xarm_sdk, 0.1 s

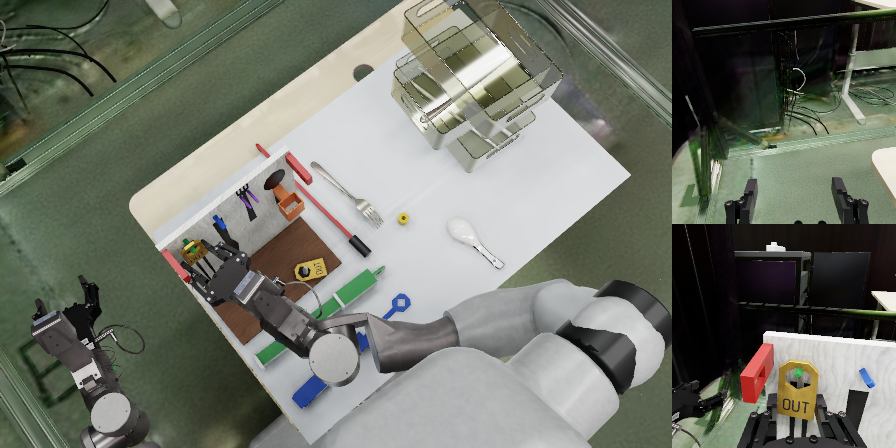R 432 31 262, 97 24 -8, 24 -97 0, 34. L 577 246 120, 95 -13 -27, -14 -99 -3, 70. Camera 109 34 1206, 23 -20 -95, -64 -77 0
right.set_servo_cartesian([432.1, 31.0, 262.4, -179.7, -85.4, 13.6])
right.set_gripper_position(413)
left.set_servo_cartesian([577.3, 245.8, 119.7, -174.5, -74.3, -13.4])
left.set_gripper_position(850)

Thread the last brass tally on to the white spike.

right.set_servo_cartesian([429.5, 31.1, 265.5, -181.1, -85.6, 15.0])
right.set_gripper_position(0)
